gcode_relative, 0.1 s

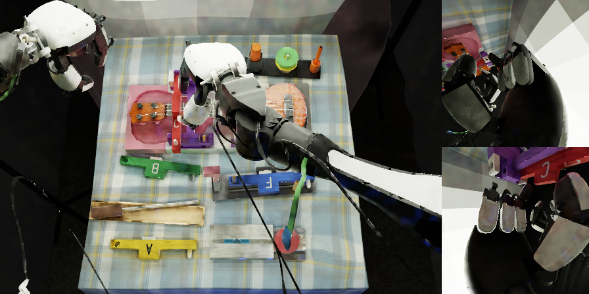R 518 80 106, -9 79 -60, -99 -4 10, 43, tips 40 109 71, 45 44 84, 26 79 3, 39 82 -12, 57 74 -22. L 569 244 123, -21 -45 -87, 91 -42 0, 25, tips 23 -99 80, 24 -51 84, 19 -76 14, 35 -76 4, 52 -75 -7. Camera 151 -9 869, 34 3 -94, 1 -100 -3

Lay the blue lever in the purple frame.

T1 G91 G1 X-9.0 Y-11.8 Z3.1 A-3.6 B-5.7 C4.4 S48.9
T2 G91 G1 X0.0 Y0.0 Z0.0 A0.0 B0.0 C0.0 S31.4
